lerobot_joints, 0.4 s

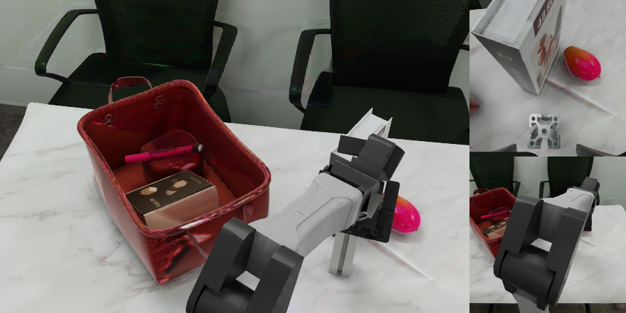R joints -48 93 74 -35 -13 -16, 284 -273 141, 55 -28 -78, -46 -89 0, 73. Camera -327 43 969, 70 -13 -70, -18 -98 0
{"j1.pos": -47.6, "j2.pos": 92.7, "j3.pos": 74.1, "j4.pos": -35.2, "j5.pos": -12.7, "j6.pos": -16.2, "grip.pos": 99}

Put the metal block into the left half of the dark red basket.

{"j1.pos": -45.7, "j2.pos": 96.7, "j3.pos": 74.6, "j4.pos": -31.3, "j5.pos": -10.4, "j6.pos": -13.5, "grip.pos": 99}
